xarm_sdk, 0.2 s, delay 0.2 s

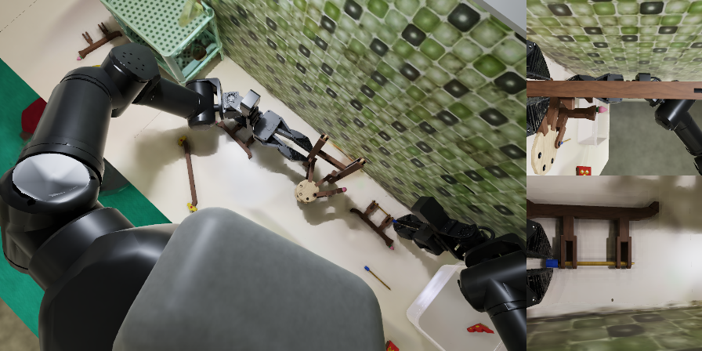R 418 -267 16, 2 26 -96, 100 -3 1, 8. L 368 57 118, 13 -99 0, -99 -13 0, 16. Camera 160 37 851, 11 10 -99, 67 -74 0
right.set_servo_cartesian([418.3, -267.5, 16.2, 179.5, -15.2, 88.2])
right.set_gripper_position(77)
left.set_servo_cartesian([367.6, 57.4, 117.8, -164.2, -89.7, -98.1])
left.set_gripper_position(147)

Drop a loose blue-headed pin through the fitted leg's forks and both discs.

right.set_servo_cartesian([417.9, -281.7, 17.0, 179.8, -14.6, 87.8])
right.set_gripper_position(0)
left.set_servo_cartesian([366.7, 58.0, 115.6, -191.0, -89.4, -71.4])
left.set_gripper_position(0)
